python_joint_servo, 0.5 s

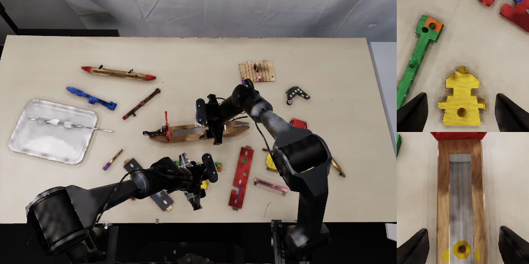R joints 22 122 -80 42 52 -99, 346 -29 53, -6 50 -86, 99 11 0, 64. L joints -59 98 -50 -12 28 25, 164 -14 57, 9 -33 -94, -96 -28 1, 58. Camera 7 2 933, 34 -2 -94, 0 -100 2
right.servo_j([0.388, 2.135, -1.390, 0.730, 0.908, -1.719])
right.gripper.move(0.064)
left.servo_j([-1.030, 1.716, -0.872, -0.217, 0.483, 0.431])
left.gripper.move(0.058)

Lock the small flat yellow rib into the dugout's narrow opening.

right.servo_j([0.378, 2.129, -1.401, 0.717, 0.938, -1.710])
left.servo_j([-1.030, 1.716, -0.872, -0.217, 0.482, 0.431])
left.gripper.move(0.057)
